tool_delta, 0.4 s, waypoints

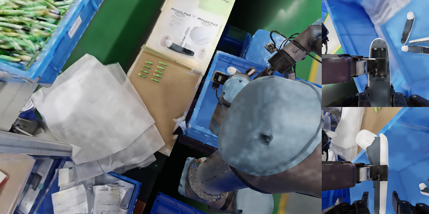R 365 756 302, -63 62 -47, 42 78 47, 43. L 329 751 336, 40 78 48, -63 61 -47, 33. Camera 903, -1 96 27, 100 1 0

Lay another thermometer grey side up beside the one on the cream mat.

R479523357473497500499 L383514504476503483467
